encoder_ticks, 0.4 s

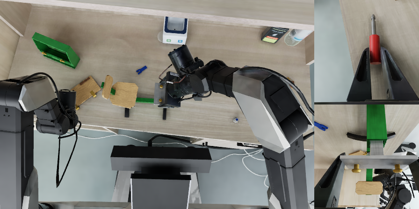R joints 37 128 -91 21 13 128, 357 -13 119, 2 50 -87, -100 5 0, 76. L joints -6 141 -33 -54 59 -65, 313 448 13, 27 83 -49, 95 -32 -2, 12. Camera 152 -2 830, 23 0 -97, 2 -100 0
2464,3508,1011,2282,2196,3501,76,1980,3650,1668,1434,2721,1308,12

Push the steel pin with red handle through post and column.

2464,3508,1011,2282,2196,3501,35,1979,3589,1686,1474,2722,1307,0
